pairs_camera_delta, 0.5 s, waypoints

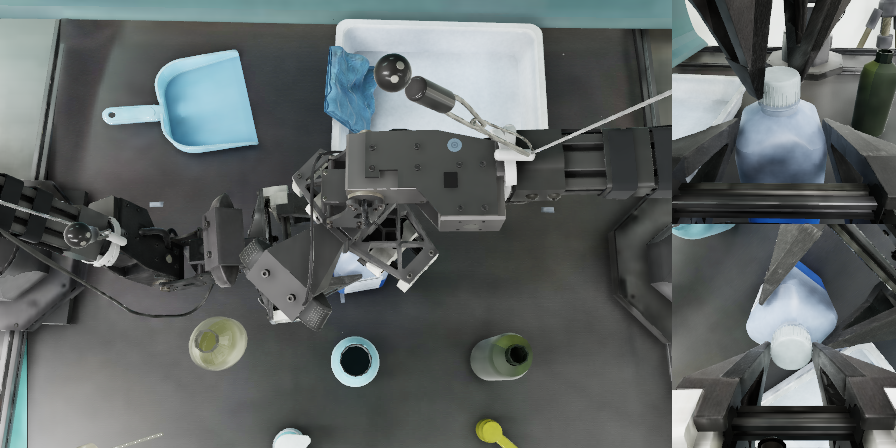R 27 14 649, 2 28 96, -72 -66 21, 30. L 15 27 687, 99 -10 6, 11 96 -24, 63. Camera 803, -1 -26 -97

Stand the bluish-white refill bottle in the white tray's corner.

R: position x=+0 y=+1 z=+4 rotation rx=+0.1 ry=+0.9 rz=+1.0 grip=-15 | L: position x=-1 y=+1 z=+6 rotation rx=-0.8 ry=-1.3 rz=-0.2 grip=+2
